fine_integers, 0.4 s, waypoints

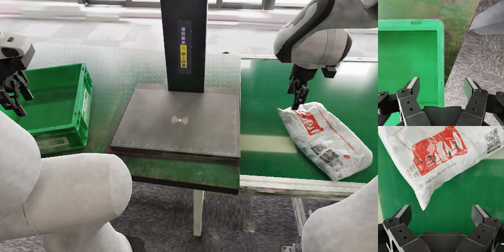R 598 -238 99, -1 1 -100, -100 -6 1, 85. L 295 562 224, 0 0 -100, -93 -37 0, 63. Camera -134 1 671, 68 13 -72, 18 -98 -1
59845,-23832,9936,-22834,21558,143,8494,29479,56170,22406,25928,-17638,0,6312

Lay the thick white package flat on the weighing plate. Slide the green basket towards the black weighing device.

63724,-23625,7440,-23025,21415,-1,8493,29364,57184,22221,26002,-17546,-31,6315
